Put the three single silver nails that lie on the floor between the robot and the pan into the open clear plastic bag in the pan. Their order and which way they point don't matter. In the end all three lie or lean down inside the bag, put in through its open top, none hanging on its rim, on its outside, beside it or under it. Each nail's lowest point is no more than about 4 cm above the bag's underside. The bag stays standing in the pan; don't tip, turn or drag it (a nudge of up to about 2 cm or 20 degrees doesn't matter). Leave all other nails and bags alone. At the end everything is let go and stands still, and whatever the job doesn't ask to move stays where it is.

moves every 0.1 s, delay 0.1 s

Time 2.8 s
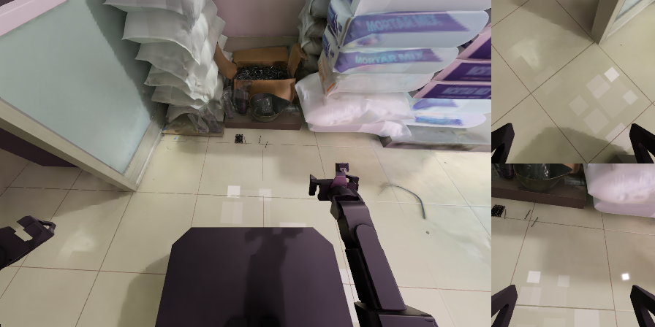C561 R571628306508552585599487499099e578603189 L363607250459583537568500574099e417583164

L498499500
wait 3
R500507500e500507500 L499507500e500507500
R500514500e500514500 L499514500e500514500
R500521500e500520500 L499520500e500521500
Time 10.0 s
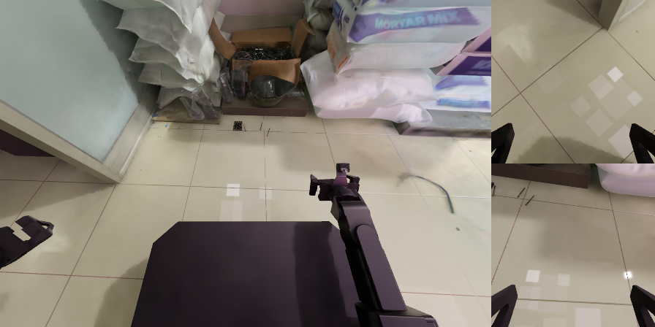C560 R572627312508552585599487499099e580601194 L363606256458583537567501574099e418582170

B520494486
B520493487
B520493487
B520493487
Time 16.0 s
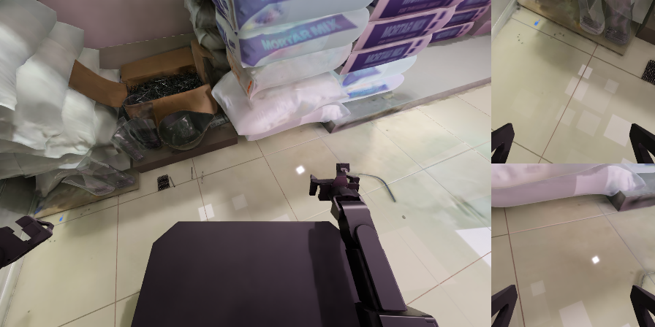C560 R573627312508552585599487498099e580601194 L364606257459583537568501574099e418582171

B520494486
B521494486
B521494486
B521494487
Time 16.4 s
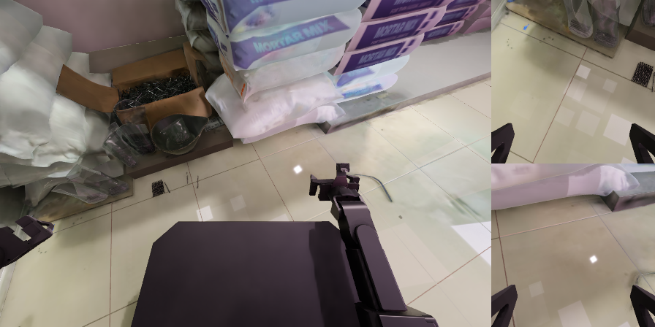C560 R575628310510552585599487497099e580602192 L365607258459583537569501573099e418583171

B521494487
B520494487
B520494487
B520494486
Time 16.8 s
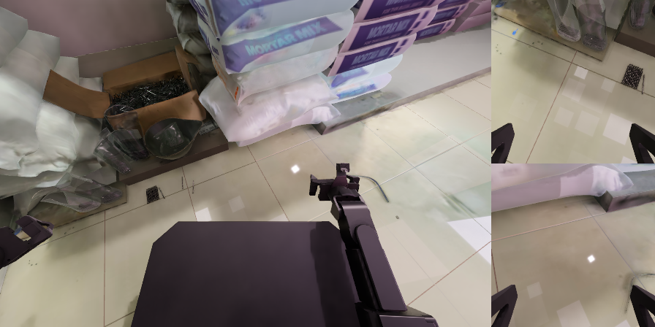C560 R573629309508552585599487499099e580603192 L363608253458583537567501574099e418584168

B520494486
B520494486
B521495486
B521495487
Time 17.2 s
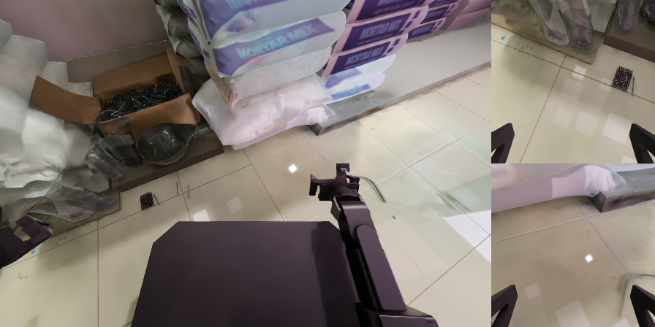C560 R574629309510552585599487497099e579603191 L364608257459583537569501573099e417584170

B521495487
B521494487
B520494487
B520494487
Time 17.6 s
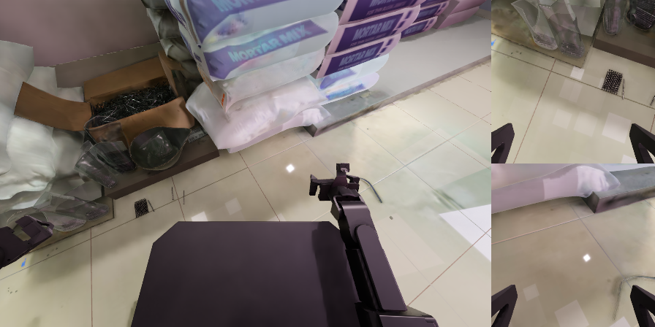C561 R574629308508552585599487498099e581603191 L365607253459583537568501574099e420584167

B520494487
B520494486
B520494486
B521494487
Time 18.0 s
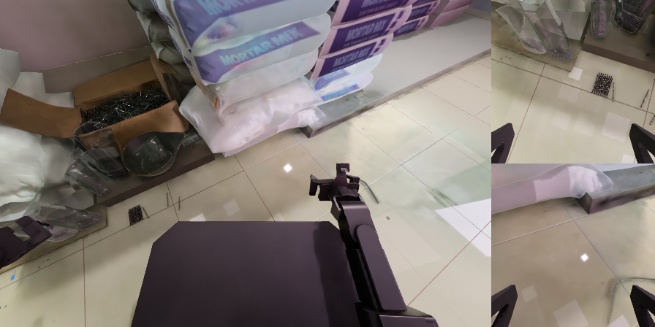C561 R573630310508552585599487498099e579604193 L363609255459583537568501574099e418585169

B521495487
B521495487
B521495487
B520494486
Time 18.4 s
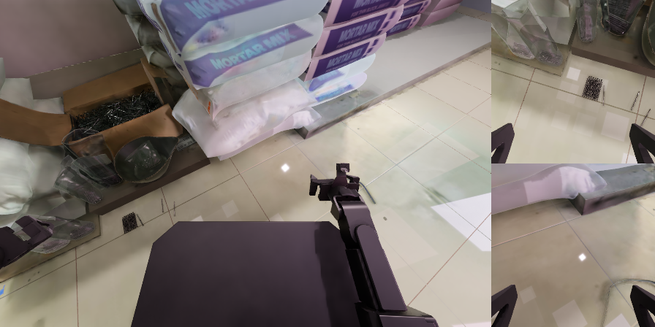C559 R573629312509552585599487498099e579603194 L363608258459583537568501573099e417584172

B520494486
B520494486
B520494487
B520495487
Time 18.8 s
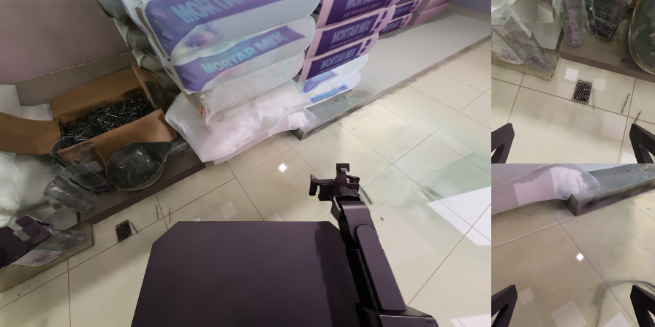C560 R572629307509552585599487497099e577603189 L362607255459583537569501573099e415584168

B521495487
B521495487
B521495487
B521494486
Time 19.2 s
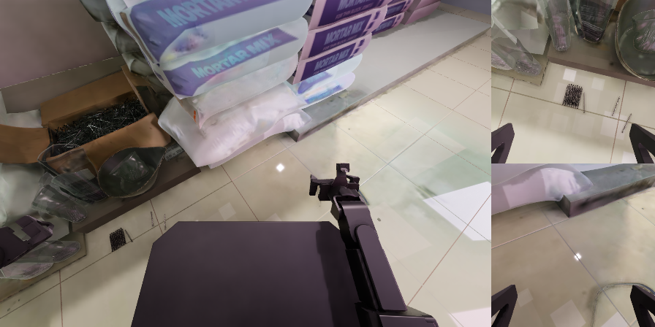C560 R573629311509552585599487498099e580603193 L364608256459583537568501573099e418584170

B520494486
B520494487
B520494487
B520495487
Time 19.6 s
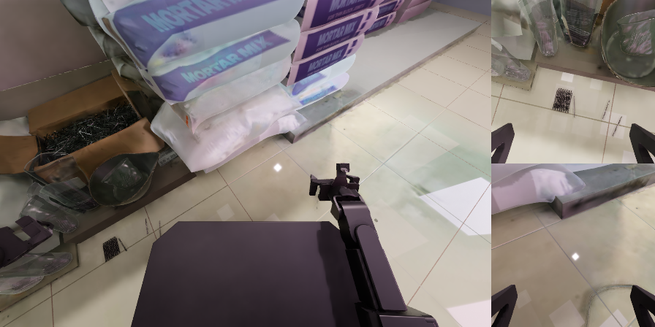C561 R571634310509552585599487498099e577608192 L361613255459583537568501574099e416589169

B521495487
B521495486
B521495486
B521494486
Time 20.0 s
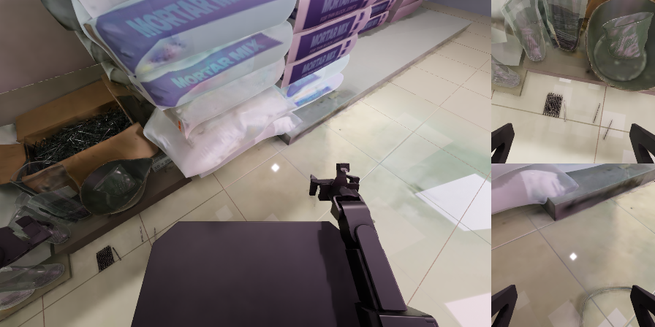C561 R572627312509552585599487497099e577601194 L362606259459583537568501573099e415582173

B520494487
B520494487
B520495487
B520495487
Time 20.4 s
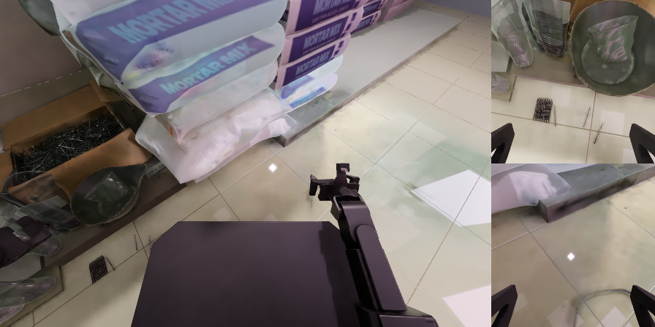C560 R577625313509552585599487498099e583599195 L367604259459583537568501573099e421580173

B520495487
B516496490
B511497494
B507499497
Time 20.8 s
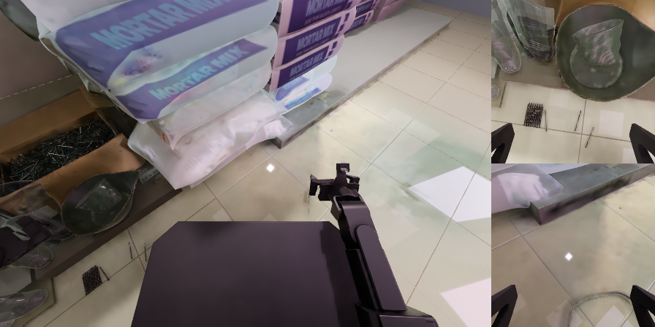C561 R574631309509552585599487498099e580605191 L364610255459583537568501573099e418586169

hold
hold
hold
hold
L506514498498502498460
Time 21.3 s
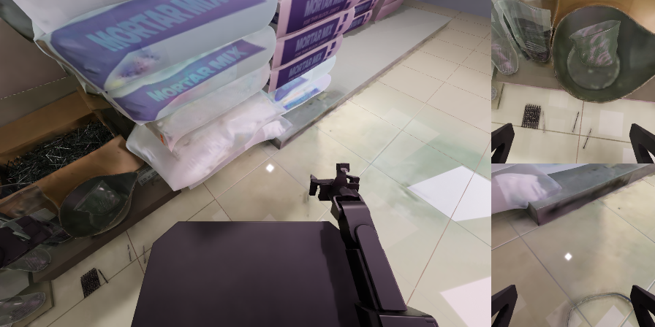C559 R572627312508552585599487498099e579601194 L363606257459583537568501574099e417582171

L513528496496505496460
L522546492493506494460
L525560484490506492461
L527564483488507491477e508498492
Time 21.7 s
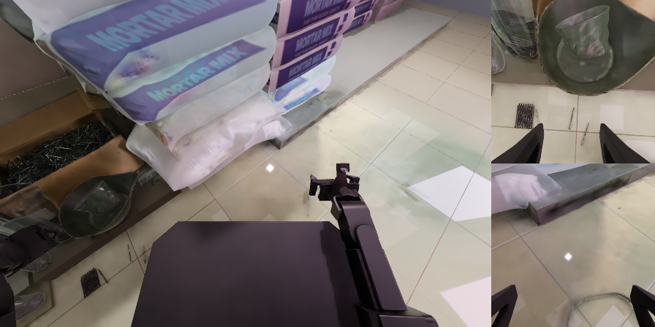C559 R572627312508552585599487498099e579601194 L369615258465586538574501567040e419582170

L525562483488507492493
L525560484489507493500
L526561483489506492500
L526562483488507492500
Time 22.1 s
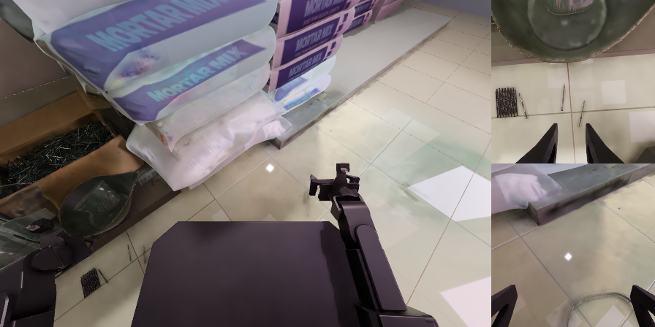C559 R572627312508552585599487498099e579601194 L378633256475592532581502558023e420582169

L524561484489507493500
L519561487490506493500
L513561491491506494500
L506556494492505495500
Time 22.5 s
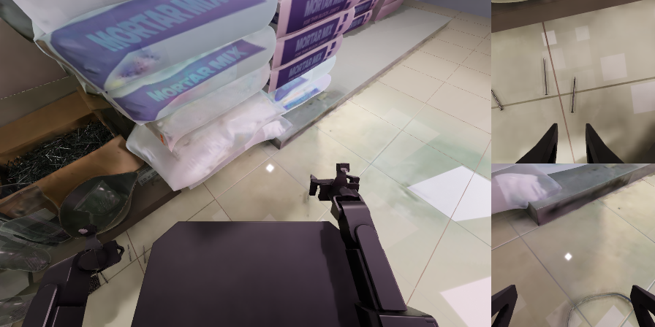C559 R572627312508552585599487498099e579601194 L389657251489597521588500547023e420584172

L498551493492504497500
L493538495494503499500
L495530495494502498500
L496517495496501499500
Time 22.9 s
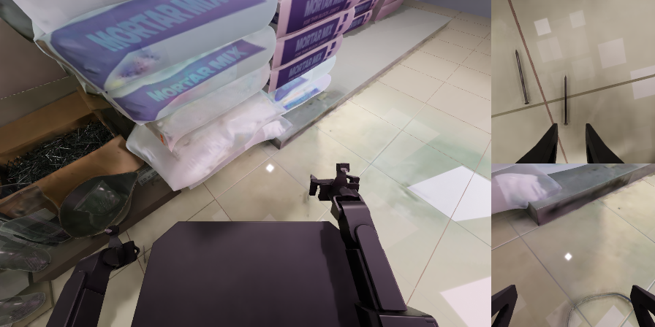C559 R572627312508552585599487498099e579601194 L391674250495599515591498542023e417588179

L494508497
L495503498
L495502499
L495502499
L495502499
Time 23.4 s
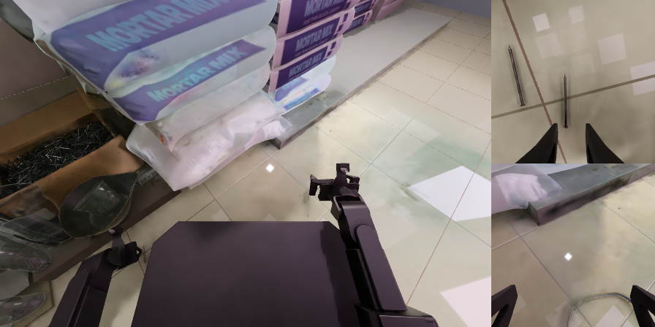C559 R572627312508552585599487498099e579601194 L390677250496599513591498541023e416588181

L496502500
L499501500
hold
hold
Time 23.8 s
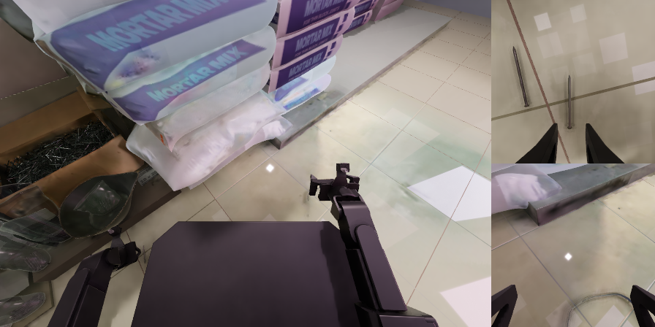C559 R572627312508552585599487498099e579601194 L389677250495599513591499541023e416589182

hold
L497514505
L493526511
L493530511
L494527507
L497521499
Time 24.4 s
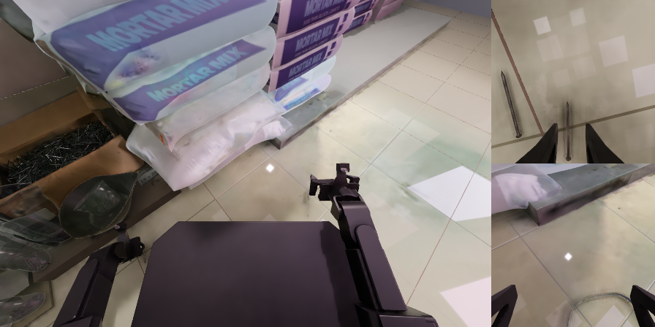C559 R572627312508552585599487498099e579601194 L387685255495599514591499540023e414591189

L499515496
L499508497
L498505499
L499503501
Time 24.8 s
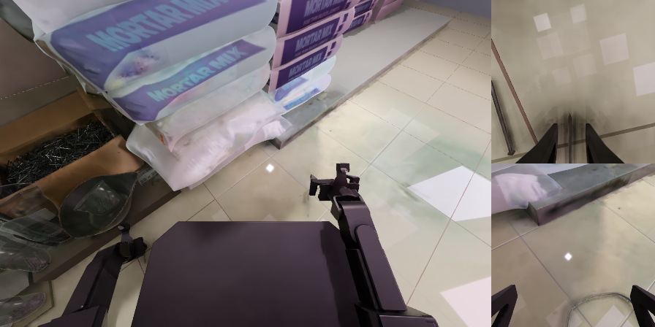C559 R572627312508552585599487498099e579601194 L387690254495599513591499541023e413593193

hold
hold
hold
L500503500
L500505500
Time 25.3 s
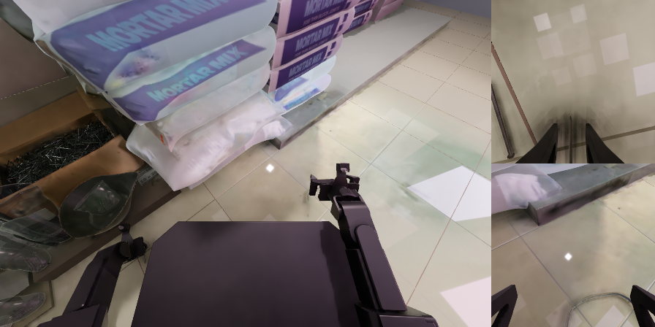C559 R572627312508552585599487498099e579601194 L387691254495599513591499541023e413593193

L500504500
L500503500
L501503500
L501503500
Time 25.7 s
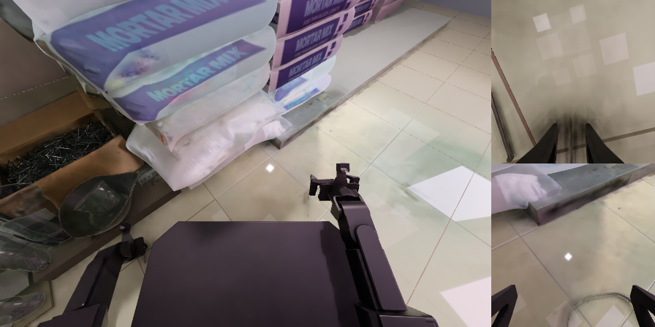C559 R572627312508552585599487498099e579601194 L387691254496599513591499540023e413593193

L501503500
L501503500
L501503500
L501503500
L501503500
L501503500
L501503500
L501503500
L501503500
L501502500
L501501500
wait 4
L501501500500500500477
L501502500500500500477
L501502500500500500490
L501502500
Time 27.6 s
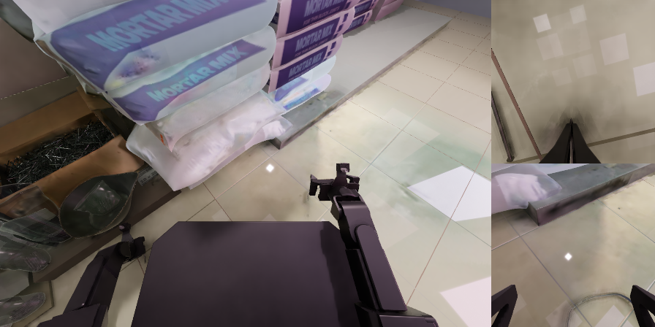C559 R572627312508552585599487498099e579601194 L387691255495599513591499540002e413593193

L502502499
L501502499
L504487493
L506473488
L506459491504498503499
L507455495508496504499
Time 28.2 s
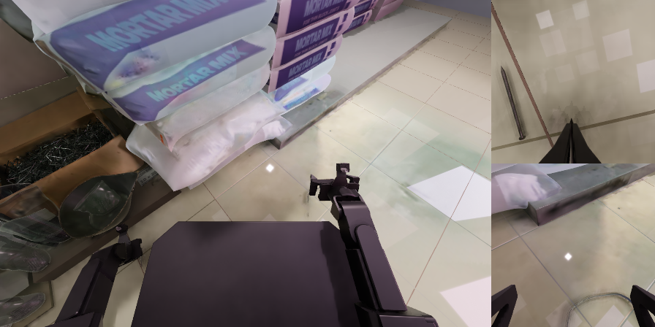C559 R572627312508552585599487498099e579601194 L386685251493599510591502541001e414591188

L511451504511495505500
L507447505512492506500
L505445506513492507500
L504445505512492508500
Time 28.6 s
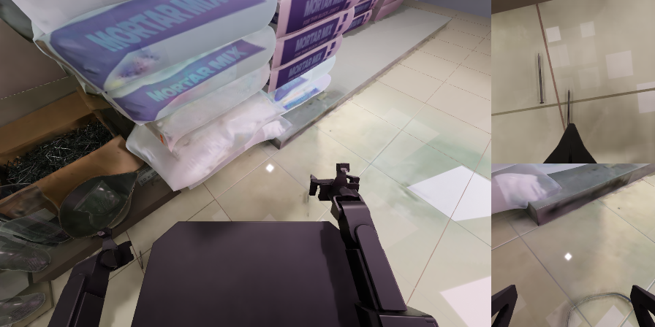C559 R572627312508552585599487498099e579601194 L387668250484597520586504550000e421587176

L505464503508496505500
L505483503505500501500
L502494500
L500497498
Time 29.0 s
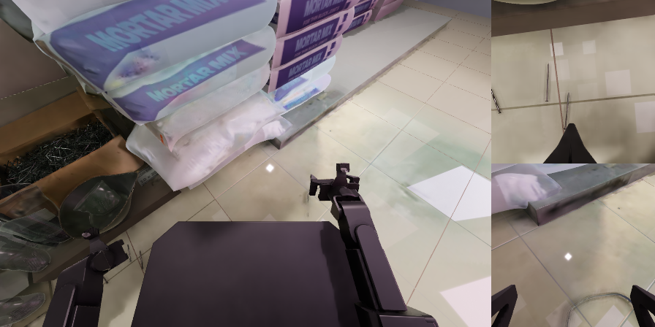C559 R572627312508552585599487498099e579601194 L388657252477594527583505555000e426586170

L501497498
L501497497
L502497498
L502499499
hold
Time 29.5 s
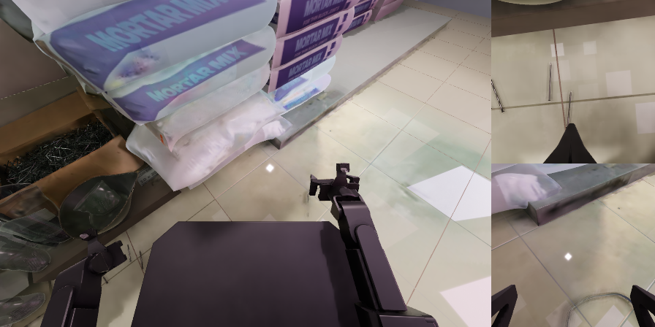C559 R572627312508552585599487498099e579601194 L387656251477593527583505555000e426585170

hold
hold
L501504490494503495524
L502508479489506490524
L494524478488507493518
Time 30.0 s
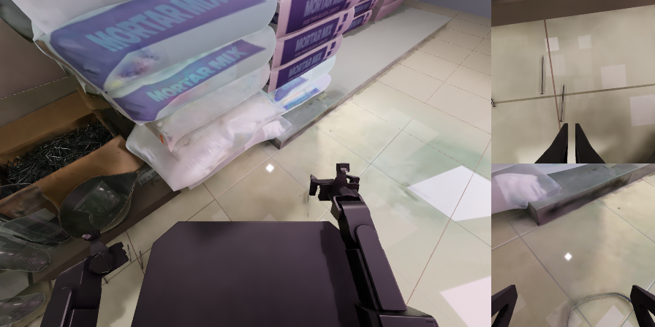C559 R572627312508552585599487498099e579601194 L391657249484596524585501553014e426585170

L490542482489506495500
L496557487491503495500
L496559496494501497500
L494537499496501499500
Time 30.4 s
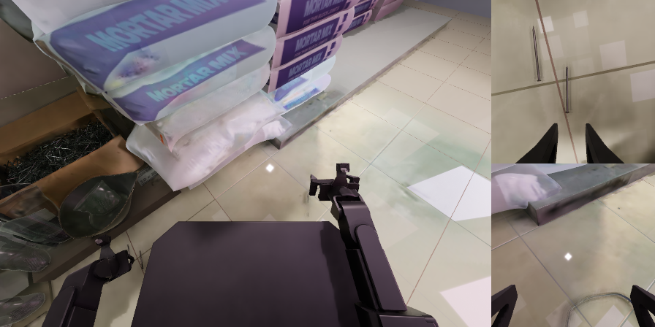C559 R572627312508552585599487498099e579601194 L390672243493599516588499547023e420585173

L493515496496501500500
L491502497
L492501499
L493501498
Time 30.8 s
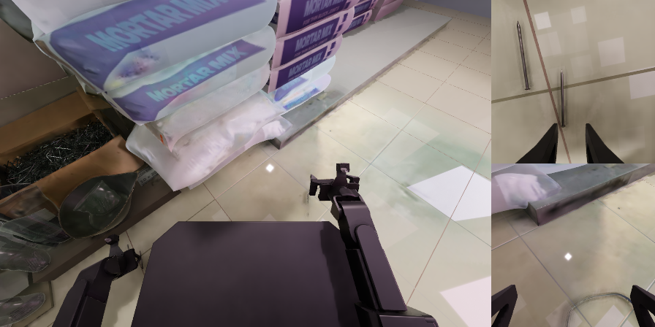C559 R572627312508552585599487498099e579601194 L390678244495599514588498547023e419587177

L493501498
L495501499
L497502499
hold
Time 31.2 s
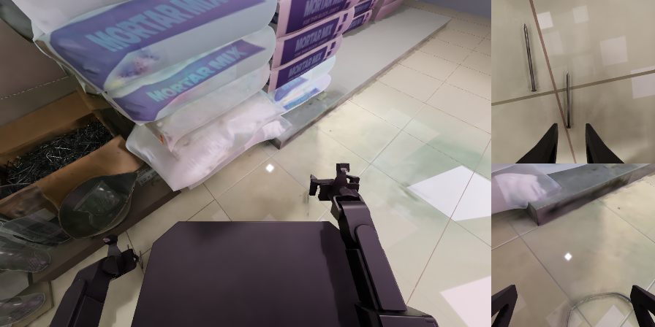C559 R572627312508552585599487498099e579601194 L389678243494599513589499546023e418587177

hold
hold
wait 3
L495511508
L490522516500499500500
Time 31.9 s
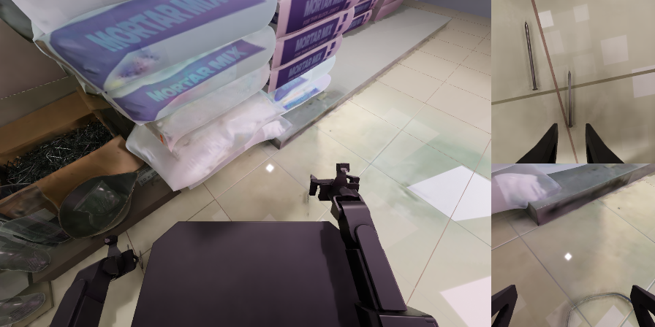C559 R572627312508552585599487498099e579601194 L388679243494599512589500546023e417587179

L489526521
L491524518
L496519506
L498515498
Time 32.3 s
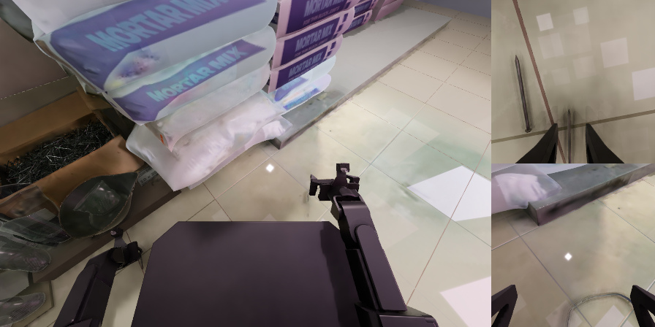C559 R572627312508552585599487498099e579601194 L385687250494599513589499546023e414591188

L500509498
L500505501
L500502505
L500501506
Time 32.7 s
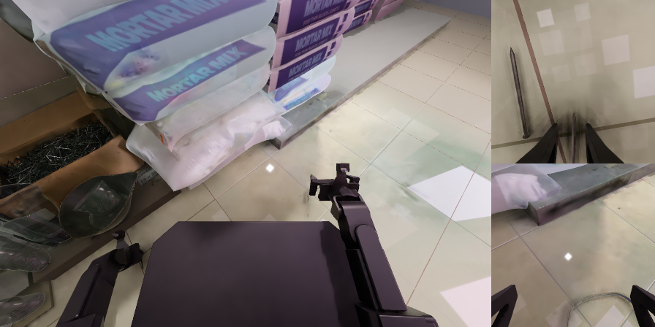C559 R572627312508552585599487498099e579601194 L385691248494599511588500547023e414592190

L500500505
L500500504
L499500504
L500500504
L499500503
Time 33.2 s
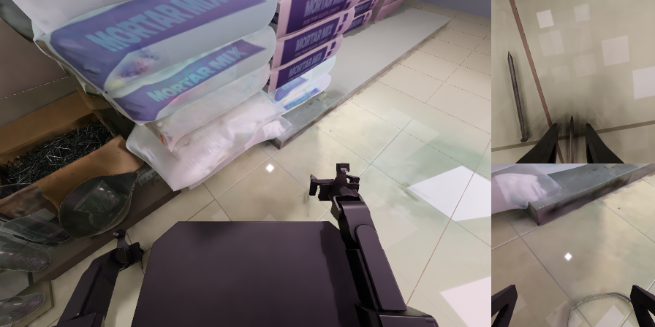C559 R572627312508552585599487498099e579601194 L385691249494599512588500547023e414592190

hold
hold
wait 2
L500502500500500500477
L500504500500500500477
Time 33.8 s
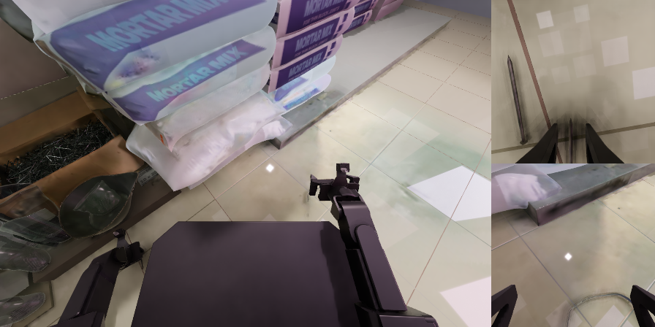C559 R572627312508552585599487498099e579601194 L385691250494599512588499547017e414592191

L500503500500500500491
L501502498
L502502497
L502502497
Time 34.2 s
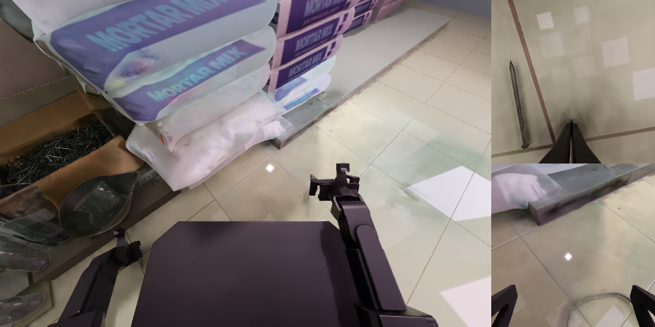C559 R572627312508552585599487498099e579601194 L384691250494599513588500547002e414592190

L505487494
L506472490
L506458494504498503499
L507455498507496504499
L512453505511495505499
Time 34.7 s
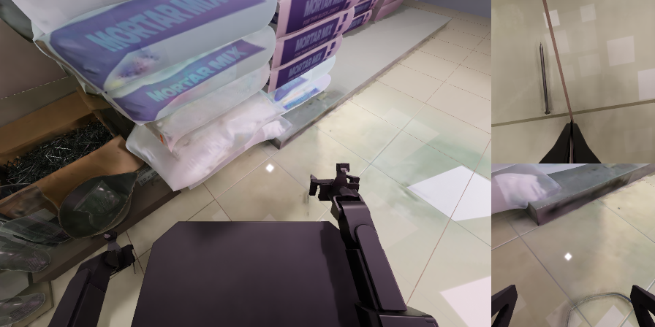C559 R572627312508552585599487498099e579601194 L383680246490599511587504548002e416589183

L509450506512493506499
L507447505512493507499
L505447505512493508499
L506466504508496505499
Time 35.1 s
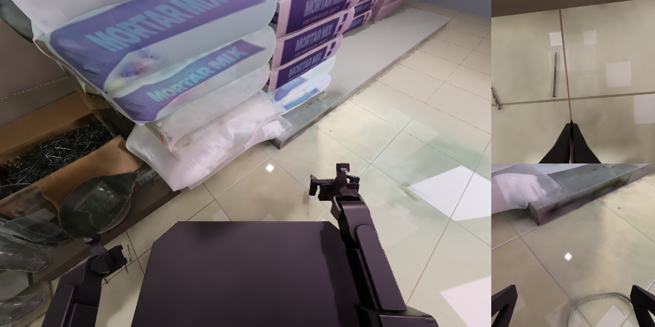C559 R572627312508552585599487498099e579601194 L384662247479595522582504558002e423586172

L506485502503500501499
L504496499
L502498498
L502498498
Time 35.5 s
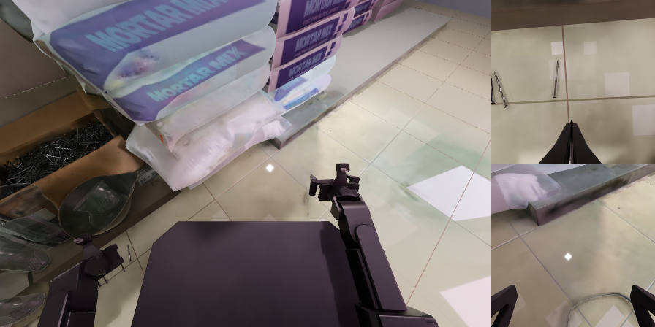C559 R572627312508552585599487498099e579601194 L385657248476594526581504559002e427585169

L502497498
L502498498
L501499499
hold
hold
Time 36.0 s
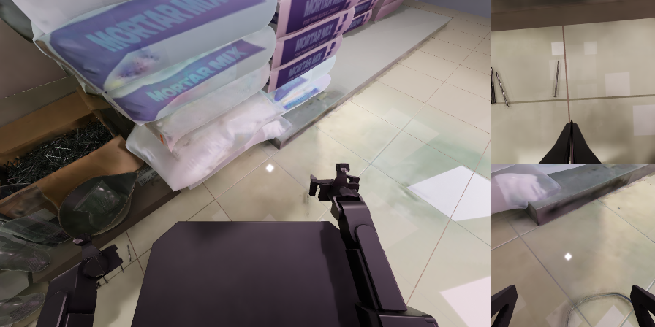C559 R572627312508552585599487498099e579601194 L385656248476594526581504559002e427585168

L502501500
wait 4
L493491510503497503499
L485482519506494506499
L477471533510493509499
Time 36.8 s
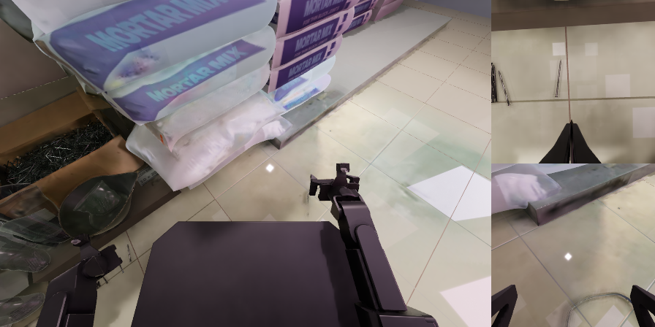C559 R572627312508552585599487498099e579601194 L385655248475593526579505561002e427585168

L474464544513492510499
L471463548514492511499
L469466547513493511499
L465476547511493509499
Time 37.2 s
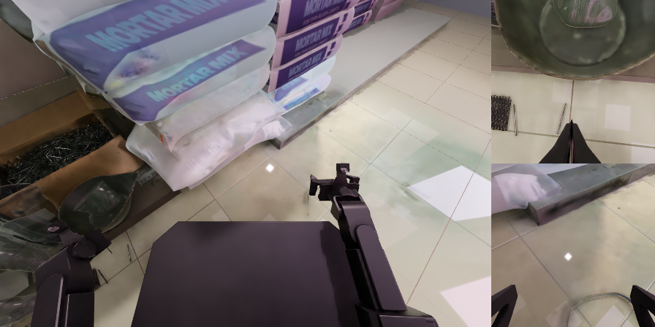C559 R572627312508552585599487498099e579601194 L374643262458584535570505572002e427591177

L460482548509494508499
L454490547506495507499
L453497543505494507499
L454501542505494506499
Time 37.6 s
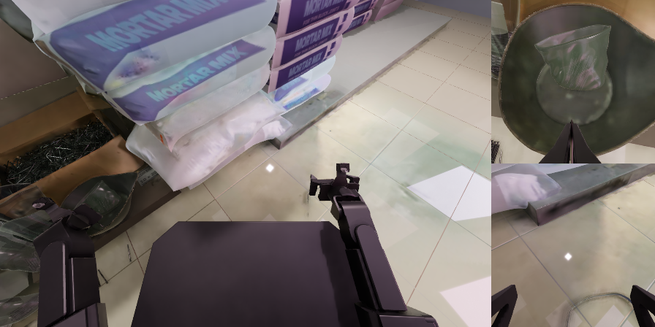C559 R572627312508552585599487498099e579601194 L360635281446573542563502578002e422597192

L457503542504495505499
L459502539503495505499
L462502536503495504499
L471503527502496503499
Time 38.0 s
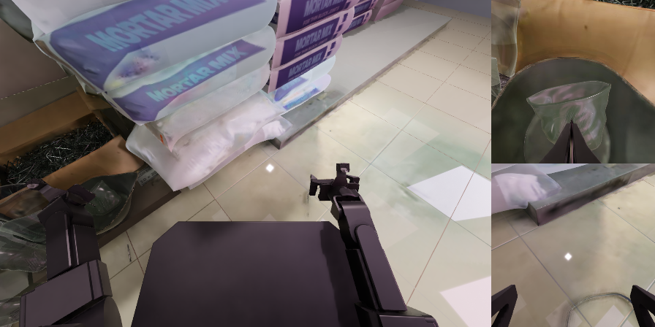C559 R572627312508552585599487498099e579601194 L345634297438565544557499582002e415599210

L477503520500497502499
L486502509
L491500504
L493499501
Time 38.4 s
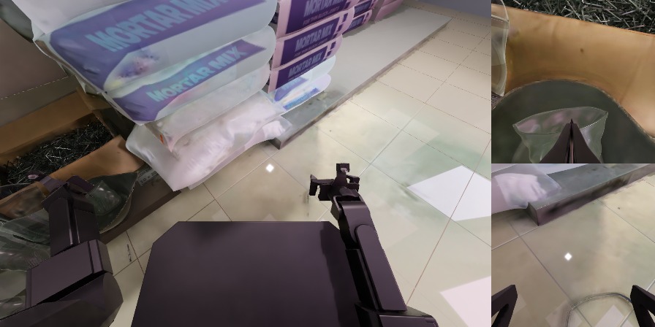C559 R572627312508552585599487498099e579601194 L339635303436563543554498584002e412598219

L493499501
L493498501
L495497502
L497498503
